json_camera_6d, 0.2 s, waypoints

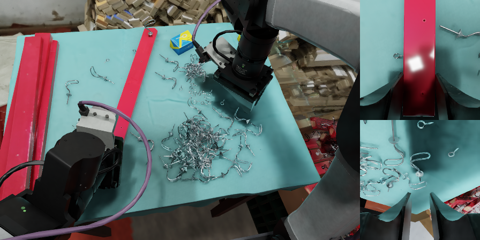R 156 -36 574, -3 50 87, 62 -67 41, 24. L -152 77 539, 10 -40 91, 98 20 -2, 39. Camera 549, 7 -45 -89
{"right": {"position": [0.156, -0.036, 0.574], "rotation": [-0.781, -0.554, 0.290, 0.624, -0.666, 0.409], "gripper": 0.024}, "left": {"position": [-0.152, 0.077, 0.539], "rotation": [0.172, -0.895, -0.412, 0.981, 0.196, -0.017], "gripper": 0.039}}

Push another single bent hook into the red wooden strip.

{"right": {"position": [0.166, -0.023, 0.575], "rotation": [-0.802, -0.496, 0.333, 0.597, -0.688, 0.414], "gripper": 0.024}, "left": {"position": [-0.152, 0.077, 0.539], "rotation": [0.170, -0.895, -0.413, 0.981, 0.194, -0.017], "gripper": 0.034}}
